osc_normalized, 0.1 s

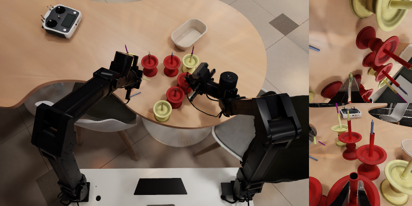R 436 -122 94, 61 74 -28, 77 -64 -4, 10. L 432 74 101, 46 -38 -80, 79 -25 56, 3. Camera -43 12 902, 41 1 -91, -1 -100 -1

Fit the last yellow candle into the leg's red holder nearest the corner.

[0.000, 0.000, 0.000, 0.000, 0.000, 0.000, 1.00, -0.010, -0.059, 0.028, 0.037, -0.072, -0.074, 1.00]
